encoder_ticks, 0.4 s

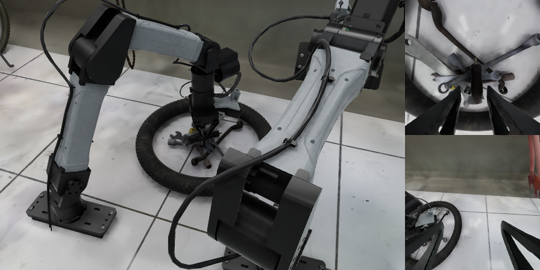R joints -18 51 66 -48 -17 -11, 274 -271 322, 84 2 -54, 2 -100 0, 98. L joints -36 117 90 -62 0 28, 317 5 64, 2 -1 -100, -90 -44 -1, 46. Camera -339 -181 641, 72 21 -66, 28 -96 0
1840,2632,2795,1498,1860,1925,98,1644,3378,3068,1347,2049,2371,46

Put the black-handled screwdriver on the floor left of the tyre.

1840,2632,2795,1498,1860,1925,98,1644,3385,3041,1354,2047,2369,46
